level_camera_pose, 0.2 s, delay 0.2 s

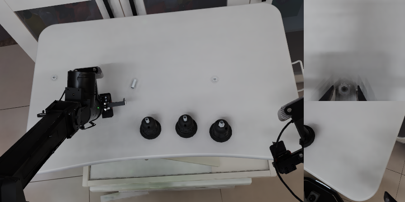R 200 734 231, -23 81 53, 92 0 40, 84. L -258 836 372, -4 88 48, 100 1 8, 26. Camera 849, -12 90 41, 99 13 0
R550684308477581553592500540084 L435709343496588548600501508026

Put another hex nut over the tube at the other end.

R550684308477581553592500540085 L436709343496588547600501507000
